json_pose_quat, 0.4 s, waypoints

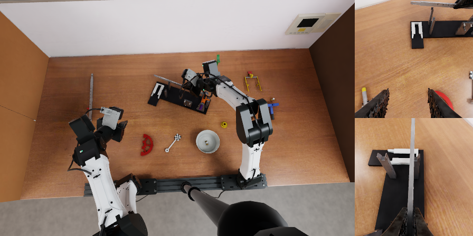R 476 -6 100, 28 72 -64, 92 -38 -3, 5. L 268 274 221, 67 -31 -67, -42 -91 0, 39. Camera 29 56 949, 31 -2 -95, -5 -100 0
{"right": {"position": [0.476, -0.006, 0.100], "rotation": [0.246, -0.756, -0.498, -0.347], "gripper": 0.005}, "left": {"position": [0.268, 0.274, 0.221], "rotation": [0.088, 0.893, -0.197, 0.394], "gripper": 0.039}}

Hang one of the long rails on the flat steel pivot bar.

{"right": {"position": [0.481, -0.004, 0.091], "rotation": [0.211, -0.769, -0.511, -0.319], "gripper": 0.000}, "left": {"position": [0.268, 0.274, 0.220], "rotation": [0.087, 0.893, -0.198, 0.396], "gripper": 0.040}}
